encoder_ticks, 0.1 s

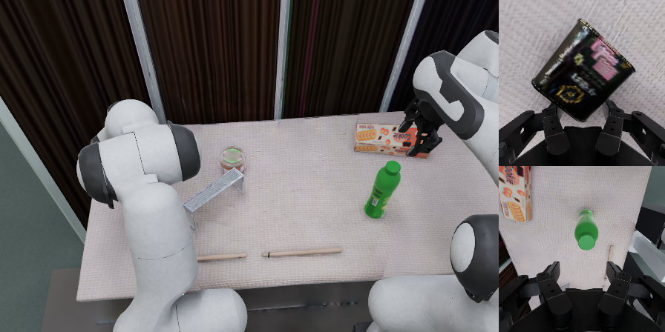R joints -4 -23 -12 -136 12 110 25, 411 -318 344, 3 27 -96, -100 0 -3, 66. L joints 9 32 6 -117 -7 149 35, 573 404 32, 1 -1 -100, -86 -50 0, 55. Camera -263 142 1229, 58 -5 -81, -9 -100 0
2005,1783,1906,504,2182,3296,2334,66,2147,2408,2120,713,1969,3742,2444,55

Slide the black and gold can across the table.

2003,1796,1909,520,2170,3283,2353,66,2095,2433,2122,758,1975,3723,2375,55
